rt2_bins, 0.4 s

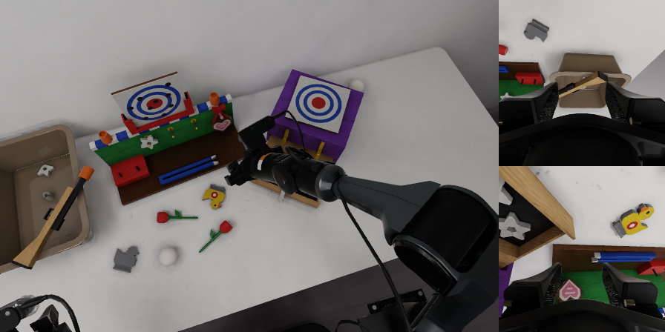R 424 -77 75, 53 31 -79, -33 93 14, 54. L 199 331 209, 61 12 -79, -17 99 2, 55. Camera 130 -7 767, 37 -11 -92, -30 -96 0

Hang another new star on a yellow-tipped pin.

0 117 99 130 110 160 109 117 128 128 128 128 128 128 112
